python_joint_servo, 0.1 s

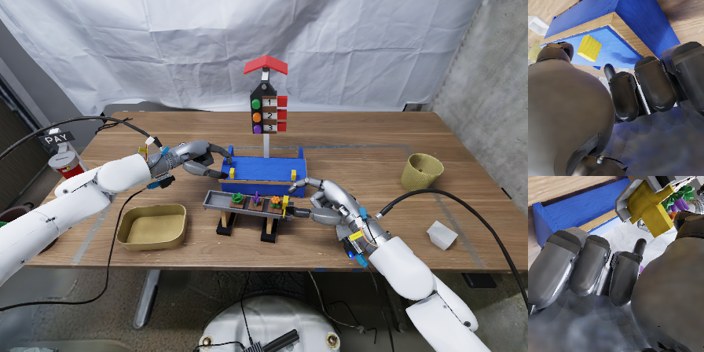R joints -84 -21 -5 -110 -19 21 7, 407 -36 141, 13 87 -48, -99 14 -1, 41, tips -73 -140 220, -71 -191 221, -31 -144 124, -10 -148 122, 4 -150 110. L joints 40 48 32 -80 4 -25 -15, 542 147 107, -7 -74 -67, 100 -3 -7, 44, tips -55 135 228, -53 190 229, -23 143 133, -4 147 129, 10 155 118. Camera 42 15 612, 69 3 -73, 3 -100 -1
right.servo_j([-1.464, -0.363, -0.095, -1.919, -0.338, 0.374, 0.124])
right.gripper.move(0.041)
right.move_thumb(-0.073, -0.140, 0.220)
right.move_index(-0.071, -0.191, 0.221)
right.move_middle(-0.031, -0.144, 0.124)
right.move_ring(-0.010, -0.148, 0.122)
right.move_little(0.004, -0.150, 0.110)
left.servo_j([0.693, 0.845, 0.555, -1.397, 0.064, -0.438, -0.260])
left.gripper.move(0.044)
left.move_thumb(-0.055, 0.135, 0.228)
left.move_index(-0.053, 0.190, 0.229)
left.move_middle(-0.023, 0.143, 0.133)
left.move_ring(-0.004, 0.147, 0.129)
left.move_little(0.010, 0.155, 0.118)

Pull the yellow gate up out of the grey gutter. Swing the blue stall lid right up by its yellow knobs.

right.servo_j([-1.444, -0.346, -0.123, -1.896, -0.359, 0.373, 0.111])
right.gripper.move(0.043)
right.move_index(-0.071, -0.190, 0.221)
left.servo_j([0.685, 0.803, 0.581, -1.376, 0.099, -0.431, -0.233])
